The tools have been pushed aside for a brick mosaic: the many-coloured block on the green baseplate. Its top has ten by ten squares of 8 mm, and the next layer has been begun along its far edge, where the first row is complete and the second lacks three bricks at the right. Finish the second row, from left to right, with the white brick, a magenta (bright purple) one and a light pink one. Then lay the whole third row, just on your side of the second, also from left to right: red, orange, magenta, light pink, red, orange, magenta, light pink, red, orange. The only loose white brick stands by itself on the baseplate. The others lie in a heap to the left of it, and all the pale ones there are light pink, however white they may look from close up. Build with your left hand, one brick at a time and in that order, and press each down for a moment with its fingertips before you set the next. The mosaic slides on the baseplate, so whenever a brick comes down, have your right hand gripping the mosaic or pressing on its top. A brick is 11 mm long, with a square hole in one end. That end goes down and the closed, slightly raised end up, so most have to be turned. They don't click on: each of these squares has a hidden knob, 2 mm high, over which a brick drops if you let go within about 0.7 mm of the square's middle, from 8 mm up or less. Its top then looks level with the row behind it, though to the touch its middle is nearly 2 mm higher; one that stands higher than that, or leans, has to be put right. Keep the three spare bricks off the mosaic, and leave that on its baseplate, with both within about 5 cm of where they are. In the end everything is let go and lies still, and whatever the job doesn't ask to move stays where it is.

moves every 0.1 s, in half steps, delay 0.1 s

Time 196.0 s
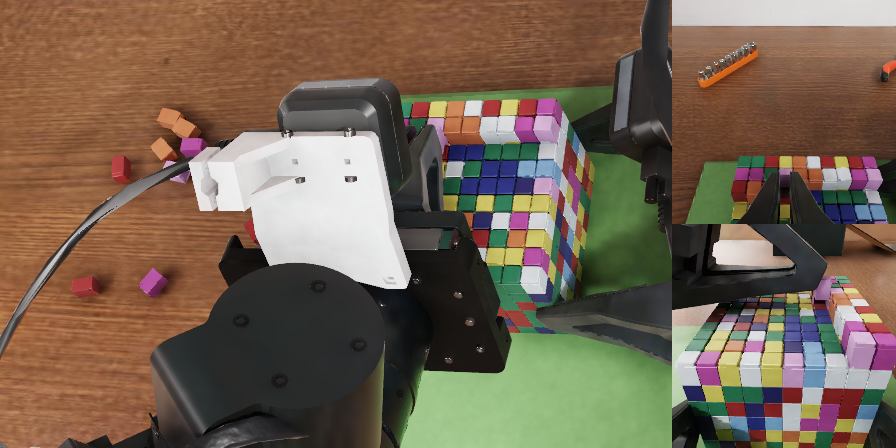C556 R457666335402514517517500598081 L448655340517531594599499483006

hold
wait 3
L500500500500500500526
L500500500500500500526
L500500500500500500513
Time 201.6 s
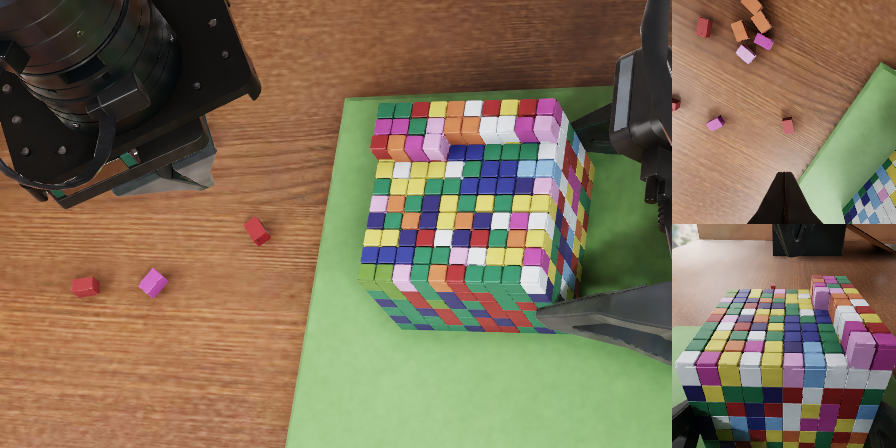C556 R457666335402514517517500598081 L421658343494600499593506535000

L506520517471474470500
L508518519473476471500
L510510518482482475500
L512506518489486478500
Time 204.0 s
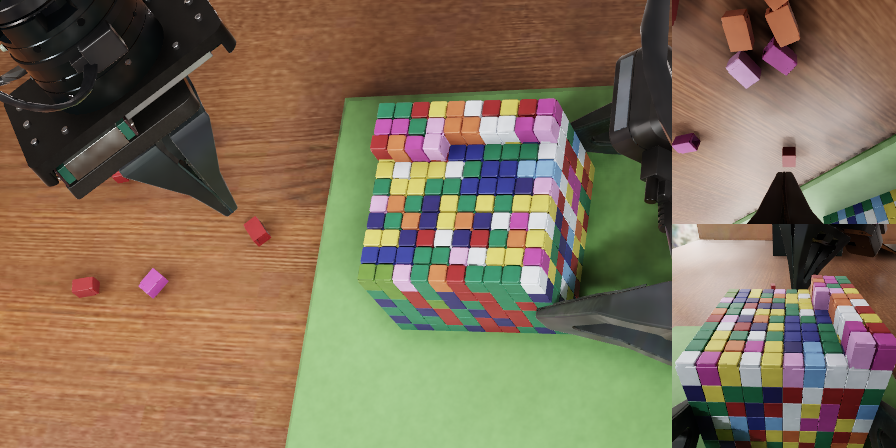C556 R457666335402514517517500598081 L419667345515595473586501551000

hold
L500502502500500500525
L500508502500500498525
L502510502500500498515
L502512500
L499518496
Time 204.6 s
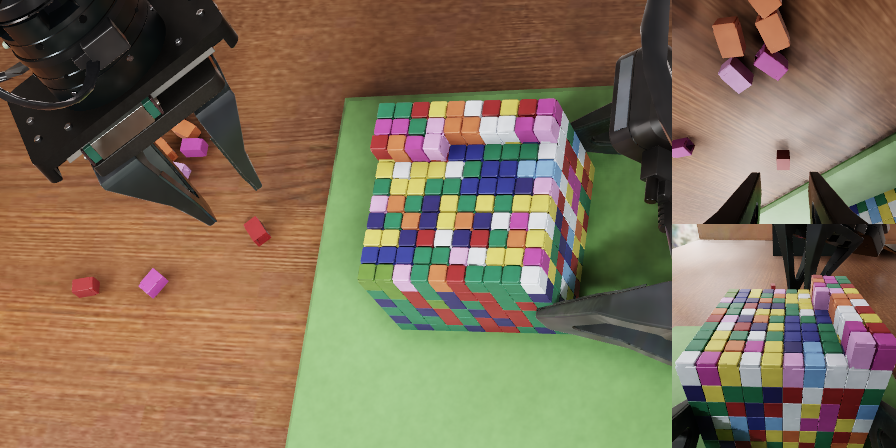C556 R457666335402514517517500598081 L420667346516595475586499551024

L499524494
L498526492
L495526489492500502500
L495526487492498502500
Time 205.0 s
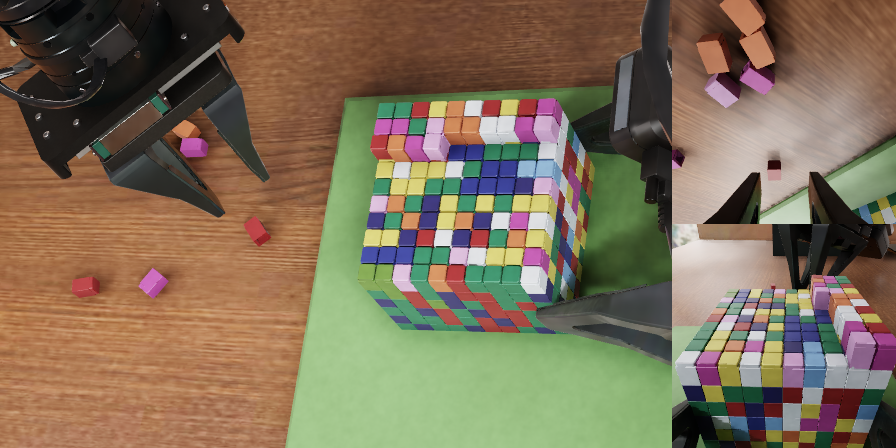C556 R457666335402514517517500598081 L420669347516596476586498551024

L497524488494500501500
L495522487494500501500
L494520483492500502500
L494520481490500502500
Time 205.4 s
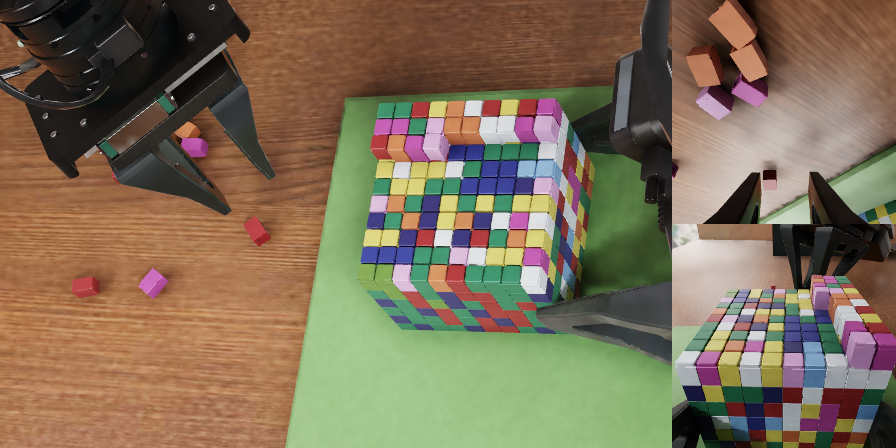C556 R457666335402514517517500598081 L421670348517596477586497551024

L494520481490500502500
L494520481490500502500
L494516483492500502500
L495510487
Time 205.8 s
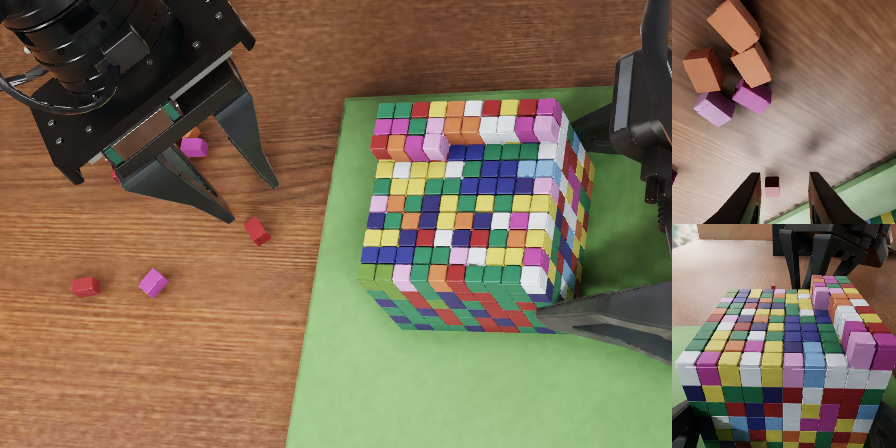C556 R457666335402514517517500598081 L420671347516596475586499551024

L496506491
L499502496
hold
hold
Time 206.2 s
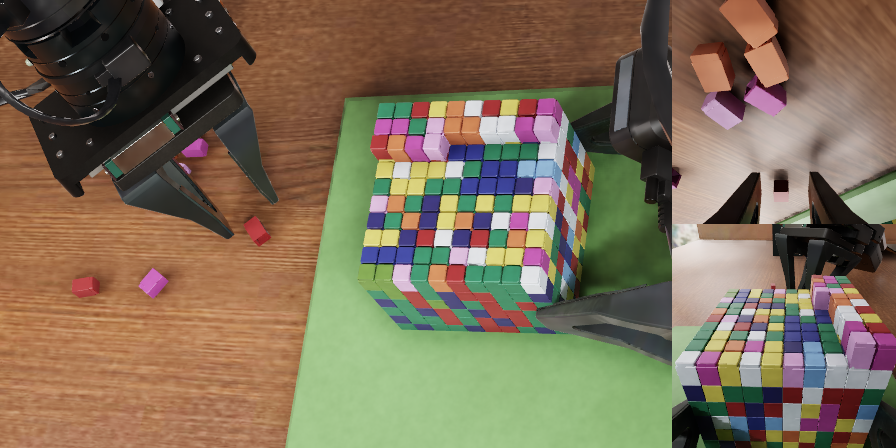C556 R457666335402514517517500598081 L420672346516595474586500551024

hold
L502500498
L503500495
L503500493
L503498495
L503496497
L503496497
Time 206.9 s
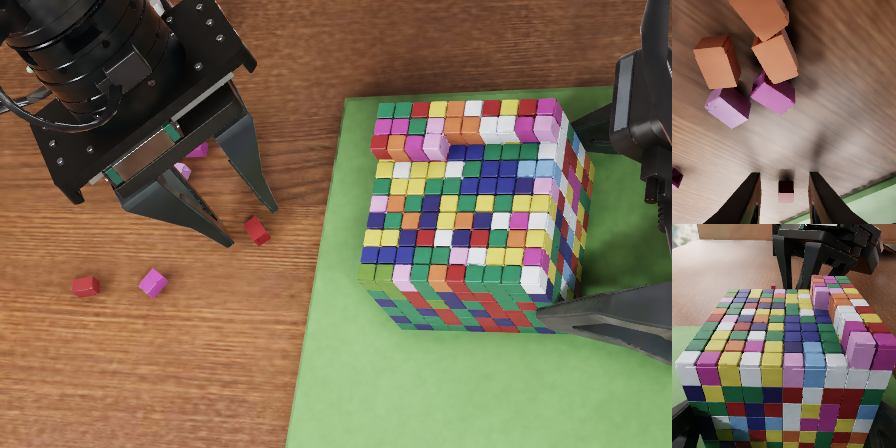C556 R457666335402514517517500598081 L420673345516595473586501551024

L503496497
L503496497
L503496497
L502498498
hold
L502496498
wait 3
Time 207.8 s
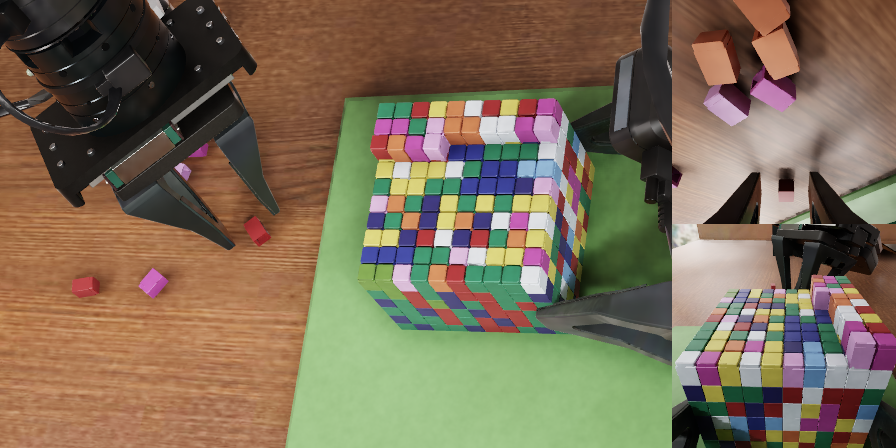C556 R457666335402514517517500598081 L420673345516595473586500552024

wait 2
L500498502
L500496500
L500498502
L501498504
L501498506
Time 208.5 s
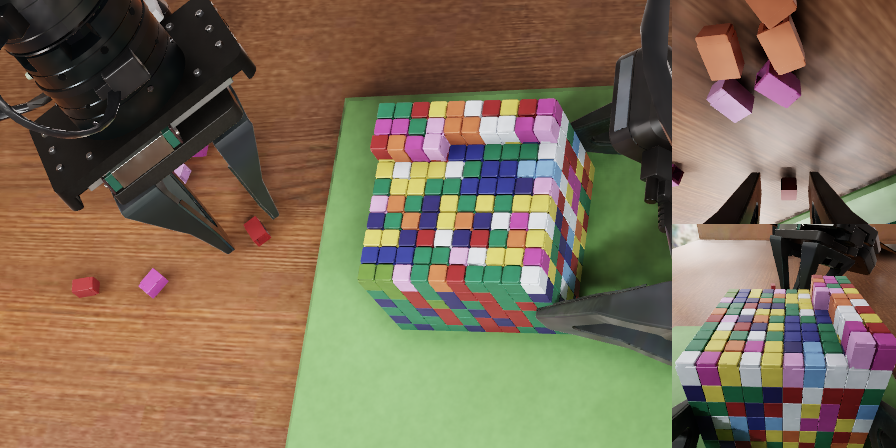C556 R457666335402514517517500598081 L420673344516595472586500552024

L500498508
L500498508
L500498508
L502498508
L502498508
L502498508
L502498508
L502498508
L502498508
L501500506
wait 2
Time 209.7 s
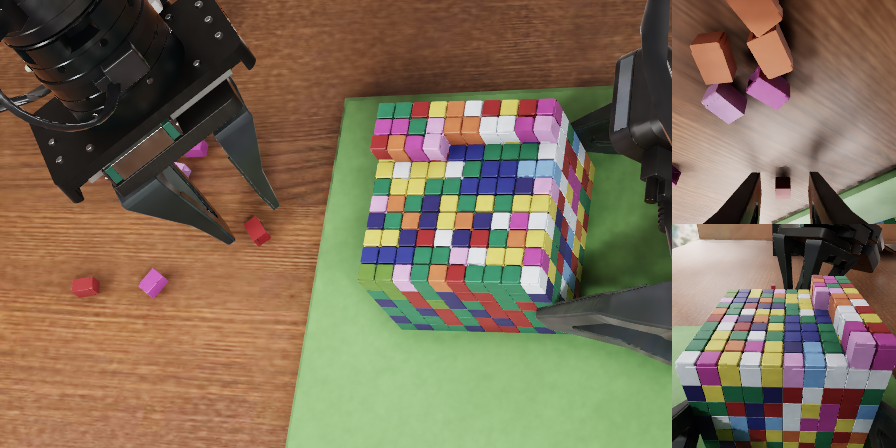C556 R457666335402514517517500598081 L420672345517595473586500552024

hold
L500500500500500500482
L500500500500500500482
L500500500500500500493
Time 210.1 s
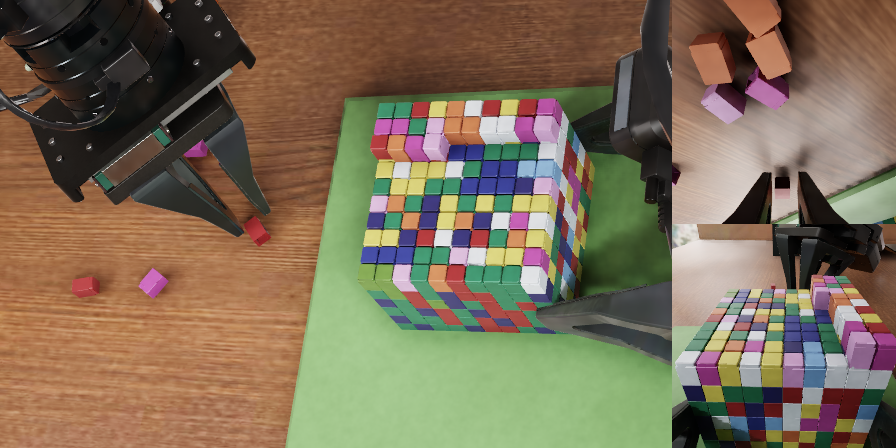C556 R457666335402514517517500598081 L420672345517595473586499552010

hold
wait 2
L501464506508500498508
L505428513515500495500
L507414513518502498500
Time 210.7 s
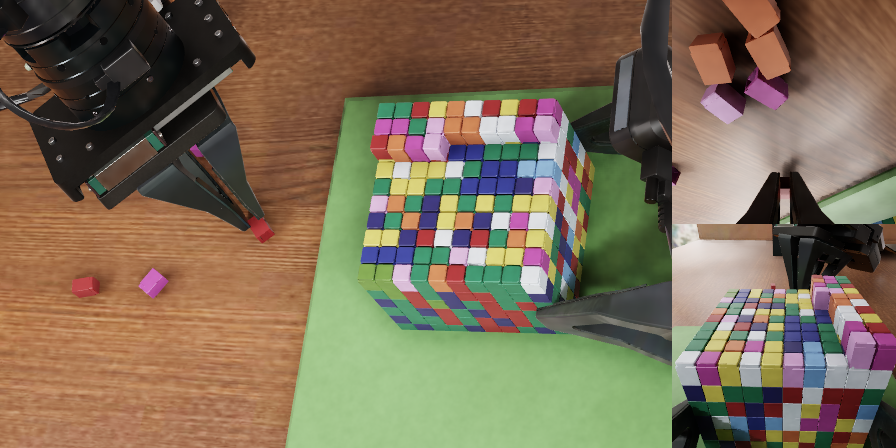C556 R457666335402514517517500598081 L420671345517595474586499552006

L509410512522504499500
L509434502526508508500
L510456490526514517500
L508472480528516523500
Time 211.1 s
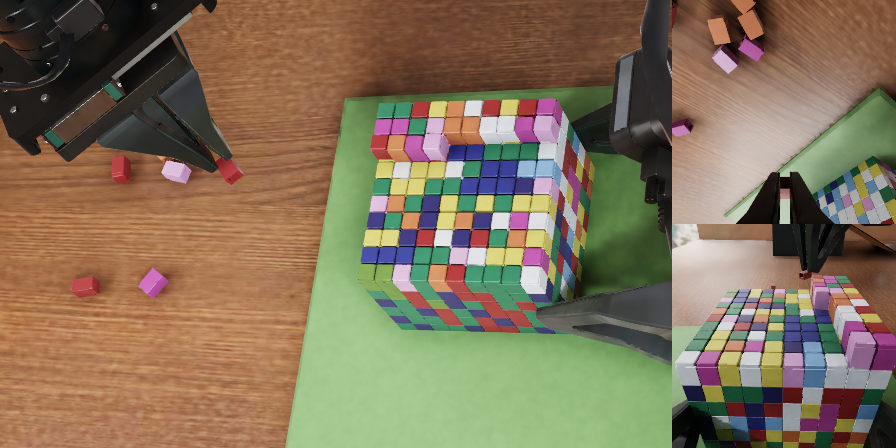C556 R457666335402514517517500598081 L422659348515598486588493547006

L501482477528514526500
L495488477531514528500
L493486479533514528500
L492480481536514525500
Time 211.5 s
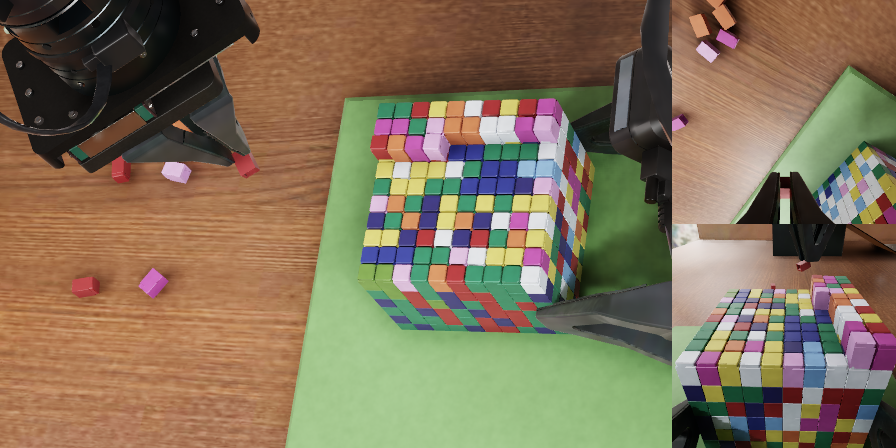C556 R457666335402514517517500598081 L425657346505600500593495537006

L493474485540514522500
L495470485542514521500
L495472485542514521500
L497476484542514521500
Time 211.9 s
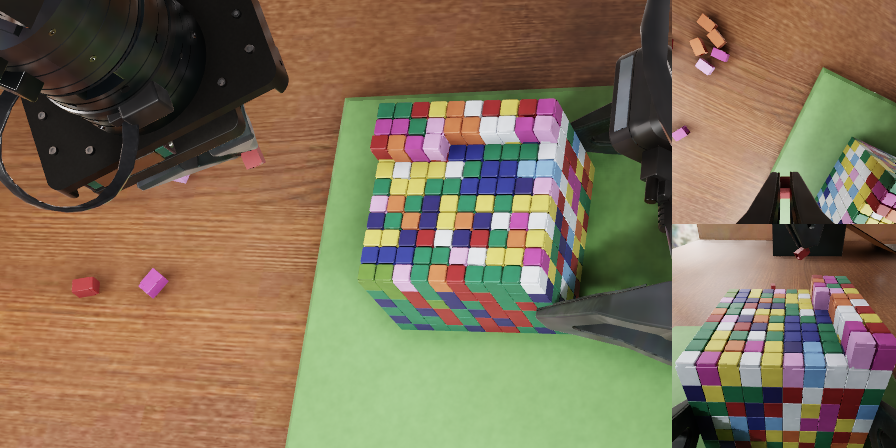C556 R457666335402514517517500598081 L428653344498598522596496527006

L495480485541514519500
L497482484543514519500
L496484482543516517500
L498486482543516517500
